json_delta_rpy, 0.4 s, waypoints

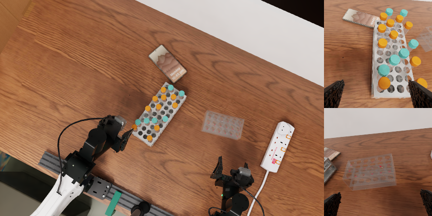R 305 -221 165, 91 25 -34, 21 -96 -17, 89. L 252 186 192, 79 -24 -57, -18 -97 16, 69. Camera 159 -11 1470, 16 8 -98, 44 -90 0

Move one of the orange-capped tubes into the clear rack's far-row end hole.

{"right": {"position": {"x": 67.4, "y": 35.3, "z": 19.5}, "rotation": {"roll": -10.5, "pitch": 7.1, "yaw": 22.2}}, "left": {"position": {"x": 13.3, "y": -26.9, "z": -23.8}, "rotation": {"roll": 9.2, "pitch": 7.5, "yaw": -9.7}, "grip": 0.61}}
